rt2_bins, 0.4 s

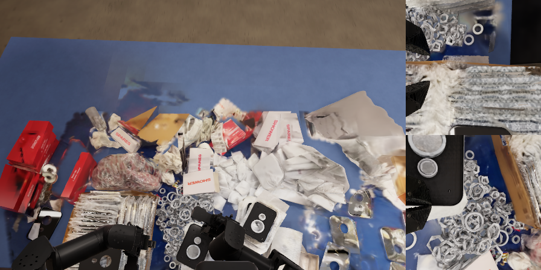R 336 48 200, 14 34 -93, 93 -37 0, 2. L 258 302 187, 9 0 -100, 6 100 0, 41. Camera 67 52 1527, 49 1 -87, 4 -100 1

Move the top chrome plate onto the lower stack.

0 127 117 158 128 129 129 255 128 128 128 128 128 128 142
